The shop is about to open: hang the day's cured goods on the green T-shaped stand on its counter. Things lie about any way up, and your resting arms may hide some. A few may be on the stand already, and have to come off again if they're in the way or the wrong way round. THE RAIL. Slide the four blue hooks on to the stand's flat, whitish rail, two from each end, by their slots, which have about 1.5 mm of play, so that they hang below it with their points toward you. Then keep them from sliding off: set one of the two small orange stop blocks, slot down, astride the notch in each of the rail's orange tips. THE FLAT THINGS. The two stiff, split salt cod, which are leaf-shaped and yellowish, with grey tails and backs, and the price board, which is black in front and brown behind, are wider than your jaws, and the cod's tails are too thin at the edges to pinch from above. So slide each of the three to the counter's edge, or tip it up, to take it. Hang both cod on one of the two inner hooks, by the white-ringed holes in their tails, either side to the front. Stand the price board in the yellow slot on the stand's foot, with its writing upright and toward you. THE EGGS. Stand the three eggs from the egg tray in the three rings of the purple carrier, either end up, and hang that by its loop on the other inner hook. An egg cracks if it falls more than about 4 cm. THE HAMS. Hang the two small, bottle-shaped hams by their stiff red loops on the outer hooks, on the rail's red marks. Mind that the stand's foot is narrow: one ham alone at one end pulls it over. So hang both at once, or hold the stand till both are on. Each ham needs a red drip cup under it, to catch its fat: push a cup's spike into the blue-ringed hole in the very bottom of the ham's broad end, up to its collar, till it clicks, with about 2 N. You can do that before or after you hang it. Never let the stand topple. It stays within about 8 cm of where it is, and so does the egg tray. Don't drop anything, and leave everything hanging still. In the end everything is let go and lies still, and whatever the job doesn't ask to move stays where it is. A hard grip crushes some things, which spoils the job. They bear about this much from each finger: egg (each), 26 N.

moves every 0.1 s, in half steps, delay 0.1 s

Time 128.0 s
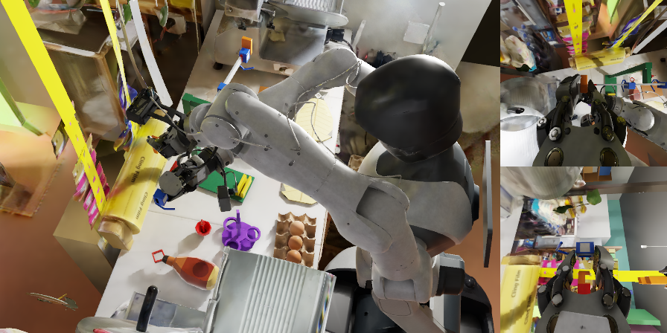C557 R448742384429499430499400502034e556728474 L449708398435571528540500592012e555692345

R497502512
R499500513
R502502514
R502502510
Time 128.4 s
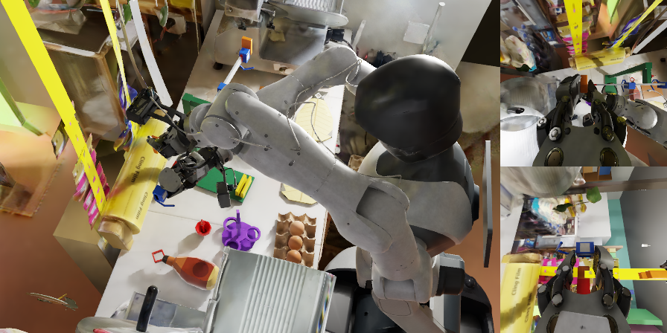C557 R448742386429499430499400502034e557728476 L449708398435571528540500592012e555692345

R501500506
hold
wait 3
R501502506
R501502508
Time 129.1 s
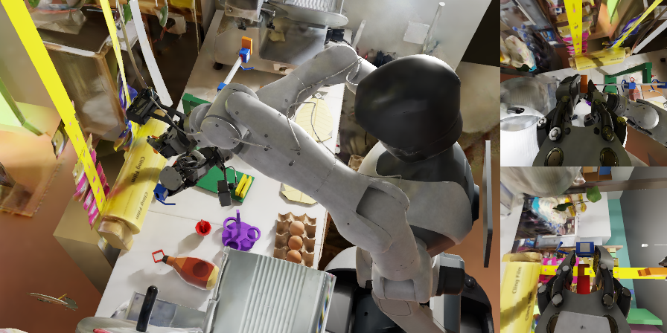C557 R448742387429499430499400502034e557728477 L449708398435571528540500592012e555692345

R502502510502500499490
R505500511
R505500511
R505500511
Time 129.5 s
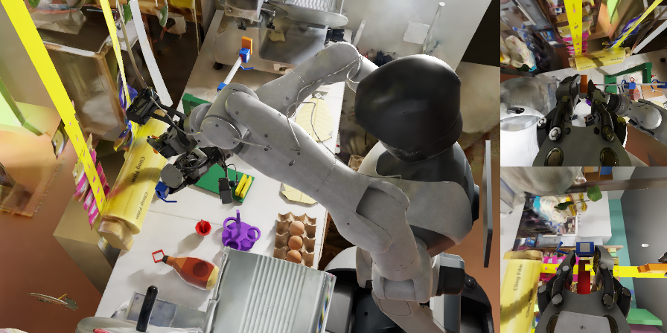C557 R449742389429500430498400501034e558727478 L449708398435571528540500592012e555692345

R504500509
R502500510
R503500512
R504500509
